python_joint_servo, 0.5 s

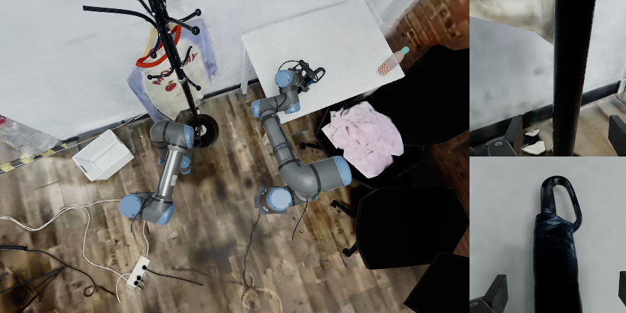R joints -78 -96 -104 -52 54 61, 623 -536 897, 37 -52 -77, -82 -58 -1, 88. L joints -107 -174 -113 85 98 -4, 536 116 443, 92 -14 -38, -15 -99 0, 71. Camera -42 -119 2160, 20 -3 -98, -5 -100 2
right.servo_j([-1.353, -1.678, -1.814, -0.905, 0.940, 1.059])
right.gripper.move(0.088)
left.servo_j([-1.864, -3.030, -1.975, 1.476, 1.711, -0.071])
left.gripper.move(0.071)

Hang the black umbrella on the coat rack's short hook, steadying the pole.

right.servo_j([-1.401, -1.804, -1.890, -0.660, 0.960, 0.986])
left.servo_j([-1.868, -3.067, -1.770, 1.306, 1.714, -0.073])
